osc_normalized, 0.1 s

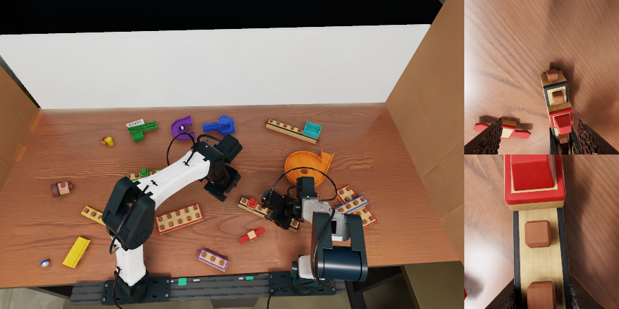R 231 -180 24, 29 54 -79, 88 -47 1, 32. L 275 -37 120, 5 -24 -97, 76 -62 19, 55. Camera -150 -30 964, 56 -2 -83, -4 -100 0

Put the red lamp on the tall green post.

[0.000, 0.000, 0.000, 0.000, 0.000, 0.000, 1.00, 0.009, -0.056, -0.015, -0.041, 0.075, 0.026, -0.06]
